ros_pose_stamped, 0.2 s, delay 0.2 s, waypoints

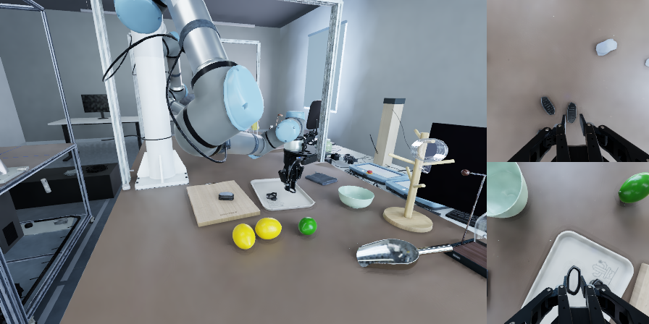R 526 -438 54, 0 -1 -100, -95 -33 0, 31. L 387 374 45, 0 0 -100, 43 -90 0, 34. Camera 49 -1247 464, 29 91 -31, 95 -31 0
right_pose: {position: {x: 0.5265, y: -0.4384, z: 0.0545}, orientation: {x: 0.814, y: -0.581, z: 0.001, w: 0.003}}
right_gripper: {position: 0.0311}
left_pose: {position: {x: 0.3866, y: 0.3739, z: 0.0454}, orientation: {x: 0.976, y: 0.218, z: -0.001, w: 0.000}}
left_gripper: {position: 0.0337}

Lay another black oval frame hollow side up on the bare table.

right_pose: {position: {x: 0.5242, y: -0.4317, z: 0.0892}, orientation: {x: 0.815, y: -0.580, z: 0.002, w: -0.002}}
right_gripper: {position: 0.0000}
left_pose: {position: {x: 0.3869, y: 0.3747, z: 0.0454}, orientation: {x: 0.976, y: 0.218, z: -0.001, w: 0.000}}
left_gripper: {position: 0.0344}
